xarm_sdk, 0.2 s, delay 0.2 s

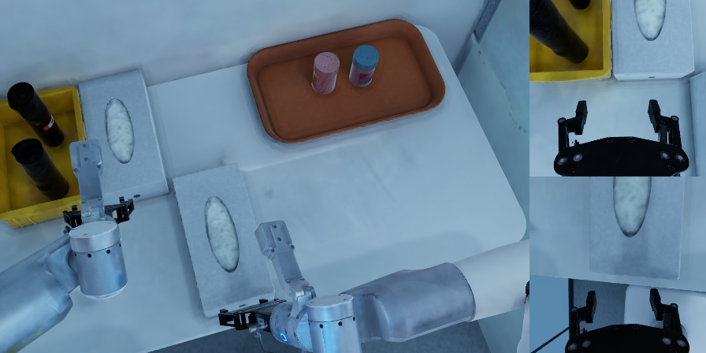R 281 24 99, 37 37 -85, 9 -93 -37, 64. L 496 225 137, 62 12 -78, 2 -99 -14, 69. Camera 97 38 1049, 39 -9 -92, -24 -97 0
right.set_servo_cartesian([280.7, 23.8, 99.4, -156.7, -22.1, -3.8])
right.set_gripper_position(776)
left.set_servo_cartesian([495.9, 224.6, 136.9, -169.9, -37.7, -5.2])
left.set_gripper_position(837)

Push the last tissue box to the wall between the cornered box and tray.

right.set_servo_cartesian([275.7, 26.7, 88.8, -157.1, -21.6, -6.5])
right.set_gripper_position(781)
left.set_servo_cartesian([495.4, 226.7, 139.7, -169.7, -37.7, -5.4])
left.set_gripper_position(850)
